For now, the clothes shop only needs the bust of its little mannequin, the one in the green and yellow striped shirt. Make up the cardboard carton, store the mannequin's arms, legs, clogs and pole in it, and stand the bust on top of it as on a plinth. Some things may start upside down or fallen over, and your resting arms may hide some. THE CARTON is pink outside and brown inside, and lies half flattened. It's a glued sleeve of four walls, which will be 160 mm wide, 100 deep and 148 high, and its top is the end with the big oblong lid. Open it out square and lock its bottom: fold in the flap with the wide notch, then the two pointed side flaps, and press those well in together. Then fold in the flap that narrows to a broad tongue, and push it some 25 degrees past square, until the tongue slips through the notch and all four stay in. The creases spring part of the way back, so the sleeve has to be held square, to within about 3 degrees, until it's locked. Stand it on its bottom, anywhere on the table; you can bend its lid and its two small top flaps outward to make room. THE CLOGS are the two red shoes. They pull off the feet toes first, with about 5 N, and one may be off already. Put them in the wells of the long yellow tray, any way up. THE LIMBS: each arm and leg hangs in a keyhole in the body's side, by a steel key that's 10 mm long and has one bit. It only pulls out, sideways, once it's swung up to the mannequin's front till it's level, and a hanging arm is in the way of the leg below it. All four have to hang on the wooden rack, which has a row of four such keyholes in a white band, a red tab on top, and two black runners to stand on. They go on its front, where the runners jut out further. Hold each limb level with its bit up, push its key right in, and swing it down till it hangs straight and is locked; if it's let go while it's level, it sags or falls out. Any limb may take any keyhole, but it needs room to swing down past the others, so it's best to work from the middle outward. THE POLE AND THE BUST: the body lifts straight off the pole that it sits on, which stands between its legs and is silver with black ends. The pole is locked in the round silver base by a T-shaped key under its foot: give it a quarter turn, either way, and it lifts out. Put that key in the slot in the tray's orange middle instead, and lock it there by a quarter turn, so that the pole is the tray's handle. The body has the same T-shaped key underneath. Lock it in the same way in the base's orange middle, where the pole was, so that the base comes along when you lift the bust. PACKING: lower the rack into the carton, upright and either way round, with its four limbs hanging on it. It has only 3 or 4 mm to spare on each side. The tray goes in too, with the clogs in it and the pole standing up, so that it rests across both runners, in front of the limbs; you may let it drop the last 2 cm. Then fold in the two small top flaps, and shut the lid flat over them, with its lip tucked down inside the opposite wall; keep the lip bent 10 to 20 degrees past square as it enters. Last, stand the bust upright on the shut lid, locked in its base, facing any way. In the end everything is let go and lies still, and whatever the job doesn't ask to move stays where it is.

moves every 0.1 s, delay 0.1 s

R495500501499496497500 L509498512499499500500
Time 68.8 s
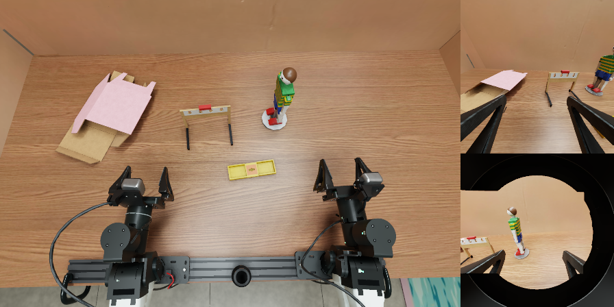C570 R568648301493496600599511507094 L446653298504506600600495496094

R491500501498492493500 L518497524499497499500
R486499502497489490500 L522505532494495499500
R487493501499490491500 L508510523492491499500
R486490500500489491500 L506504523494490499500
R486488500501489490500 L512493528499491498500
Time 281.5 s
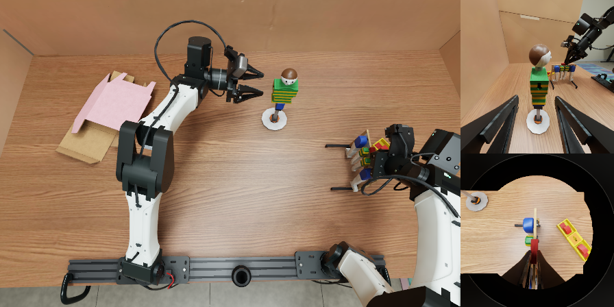C570 R598662308501582557600500498011 L524648356599509494493502400057

L516516492495499502500
L515508495497499501500
L515507496498499501500
L515504499499499500500
L516499501501499500500
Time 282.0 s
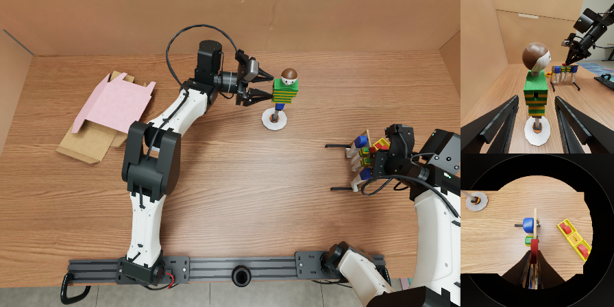C570 R598662308501582557600500498011 L531649354599510493493502400057

L513499501
L511498501500499500500
L509499501
L507501501499499500500
L504501501
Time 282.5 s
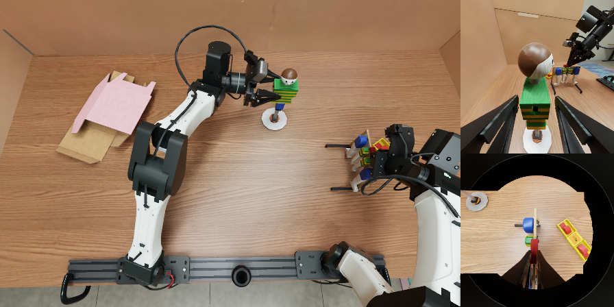C570 R598662308501582557600500498011 L536649354599510493493501400057

L502500501
hold
hold
hold
hold
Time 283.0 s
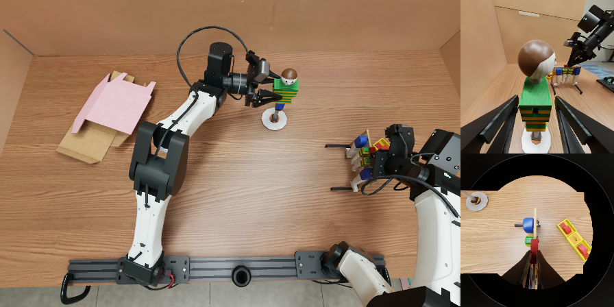C570 R598662308501582557600500498011 L536650354599510494494500400057

L501499500501500500468
L500500500500500500468
L500499500500500500485
L500500500500500500492
L500500500500500500492
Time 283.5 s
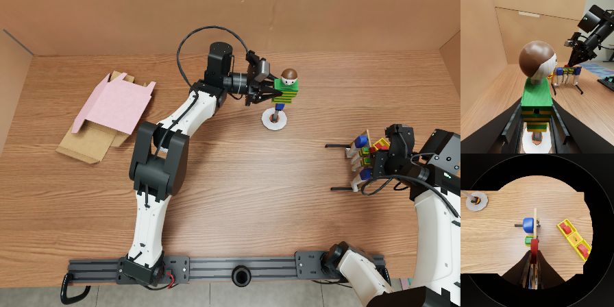C570 R598662308501582557600500498011 L536649354599510494494501400034

L500500500500500500492
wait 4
R500500500500500500528 L499485498501500500490
R500500500500500500528 L498470495503500499490
R500500500500500501520 L498470495504500499490
L498468495504500498490
R498499500 L498464495505501498490
R498498501 L498462495505501498490
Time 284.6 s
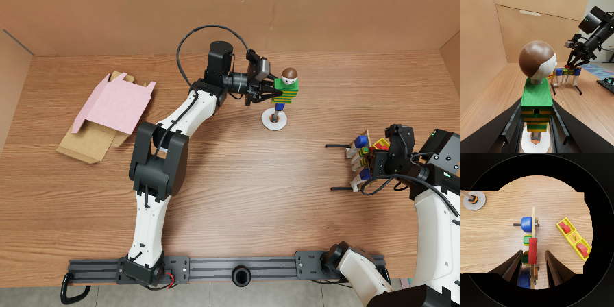C570 R598662308502583556600500498038 L536649354599511494495497400034

R498498501 L498458495506501498490
R499487501503499499500 L498457494507501497490
R501476501506499498500 L498455493508501497490
R501473500506498498500 L498451493508501497490
R501469500507497498500 L498446493508501497490
